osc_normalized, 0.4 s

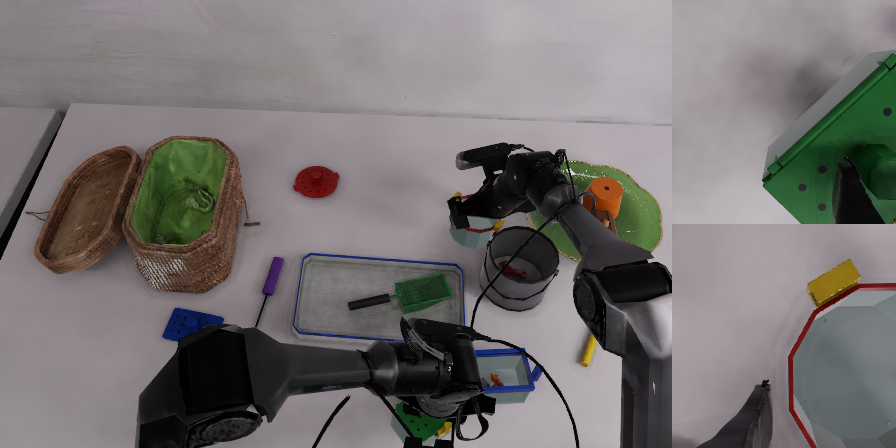R 524 -157 66, 38 14 -92, 34 -94 0, 99. L 155 -58 85, 21 -3 -98, -16 -99 0, 32. Camera -217 56 957, 62 4 -78, 6 -100 0

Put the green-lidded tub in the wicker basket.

[0.023, 0.009, -0.056, 0.000, 0.000, 0.000, -0.99, -0.001, -0.003, -0.010, 0.000, 0.000, 0.000, 0.35]
